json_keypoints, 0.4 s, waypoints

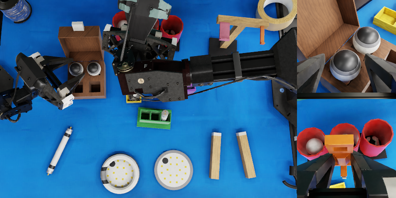R 121 5 180, 74 -15 -65, -20 -98 -1, 17. L 63 189 63, 58 -71 -40, -78 -63 -1, 47. Camera -145 21 757, 17 -4 -98, -1 -100 4
{"right": {"points": [32.1, 23.1, 258.2, 125.0, 22.9, 180.2, 117.5, -12.9, 179.9]}, "left": {"points": [-6.2, 274.5, 110.4, 37.1, 168.0, 62.5, 89.4, 210.1, 63.2]}}

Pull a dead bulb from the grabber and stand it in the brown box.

{"right": {"points": [50.1, 16.9, 254.8, 141.2, 6.2, 176.8, 136.7, -13.3, 176.9]}, "left": {"points": [-22.9, 288.6, 146.1, 20.0, 181.8, 98.0, 72.7, 224.0, 98.6]}}
